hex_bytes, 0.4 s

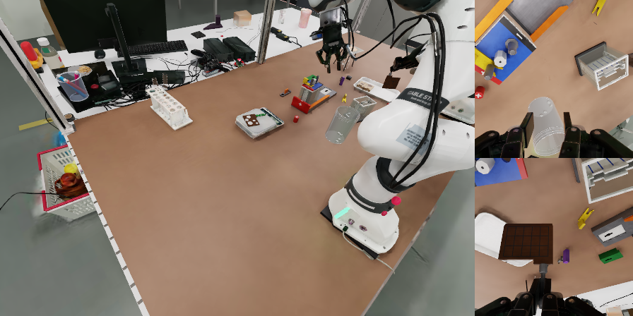R 775 440 1004, -8 77 64, -100 -4 -8, 10. L 465 440 948, 32 88 -35, 95 -30 10, 40. Camera 672, 6 75 66, 100 -8 0

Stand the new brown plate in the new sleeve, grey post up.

90EA506FC6FE6B1775FFF8008008008008008008D9
